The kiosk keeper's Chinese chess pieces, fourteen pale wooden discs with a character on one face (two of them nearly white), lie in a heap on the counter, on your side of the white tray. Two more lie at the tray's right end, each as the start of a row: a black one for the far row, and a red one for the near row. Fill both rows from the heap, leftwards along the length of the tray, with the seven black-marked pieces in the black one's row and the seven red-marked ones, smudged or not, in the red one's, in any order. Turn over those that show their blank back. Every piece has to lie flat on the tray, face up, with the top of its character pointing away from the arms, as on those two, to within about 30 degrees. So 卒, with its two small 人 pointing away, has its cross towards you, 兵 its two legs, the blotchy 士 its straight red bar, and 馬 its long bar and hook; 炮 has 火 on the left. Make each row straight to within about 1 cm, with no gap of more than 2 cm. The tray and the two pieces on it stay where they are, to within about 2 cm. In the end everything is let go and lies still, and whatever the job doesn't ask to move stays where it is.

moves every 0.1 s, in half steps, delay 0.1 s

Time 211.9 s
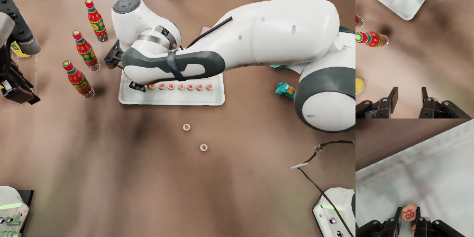C566 R475674360501600500541499591024e572572299 L419608314501600500558500418041e342517223

R498500503
R496500502
R496500502502502501519
R499500502502502501519
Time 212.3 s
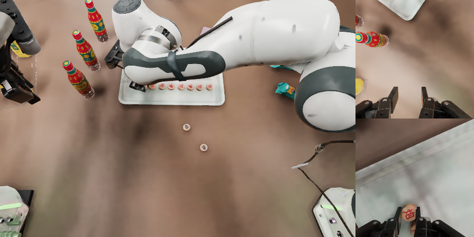C566 R474674360501600500541499591024e573572299 L419608314501600500558500418041e342517223

R499500502500502500519
R502500501500502500511
R503484499
R504468498
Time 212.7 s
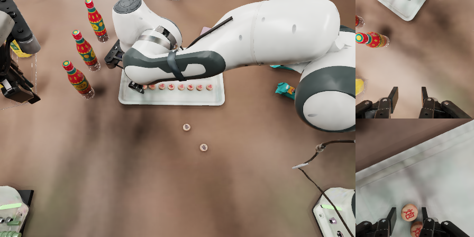C566 R474674360500600501542499591043e573571299 L420607314501600500558500418041e342517223

R519458479500498500500
R538452461501496498500
R556462441499494497500
R571470427499492497500
